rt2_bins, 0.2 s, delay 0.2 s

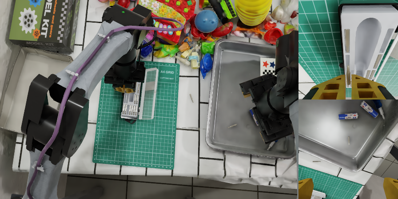R 286 -237 179, -1 0 -100, -90 -44 1, 78. L 344 71 45, -33 0 -94, 1 -100 0, 2. Camera 143 -13 849, 21 2 -98, 10 -99 0

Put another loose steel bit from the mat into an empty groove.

0 128 128 128 128 128 128 41 129 128 128 128 128 128 255
